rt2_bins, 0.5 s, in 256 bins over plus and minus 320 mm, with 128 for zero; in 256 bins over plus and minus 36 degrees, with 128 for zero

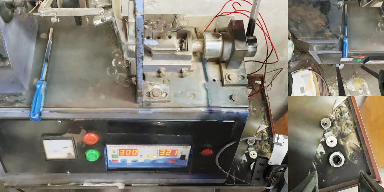R 240 -330 104, 52 -13 -84, -24 -97 0, 46. L 276 277 629, 46 1 -89, 1 -100 0, 98. Camera 3 17 1019, 43 -2 -90, 0 -100 2

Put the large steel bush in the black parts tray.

0 126 128 136 130 135 132 135 128 128 128 128 128 128 0
